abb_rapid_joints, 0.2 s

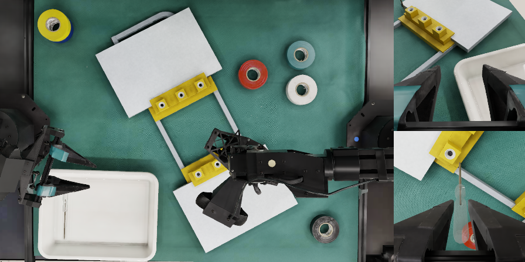R joints 3 8 5 0 77 -59, -24 -82 175, 1 -2 -100, 45 89 -1, 10. L joints -16 -62 77 -15 7 16, -75 230 196, -28 -88 -37, -95 31 -1, 40. Camera 33 20 884, -2 -2 -100, 2 -100 2
T_ROB_R: MoveAbsJ [3.4,8.2,4.9,-0.4,77.3,-59.5], vmax, fine, tool0;
T_ROB_R: g_MoveTo 9.5;
T_ROB_L: MoveAbsJ [-15.9,-61.6,76.7,-15.3,7.0,16.5], vmax, fine, tool0;
T_ROB_L: g_MoveTo 39.6;

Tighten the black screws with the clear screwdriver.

T_ROB_R: MoveAbsJ [5.1,6.4,6.2,0.1,77.1,-88.8], vmax, fine, tool0;
T_ROB_R: g_MoveTo 0.0;
T_ROB_L: g_MoveTo 40.3;
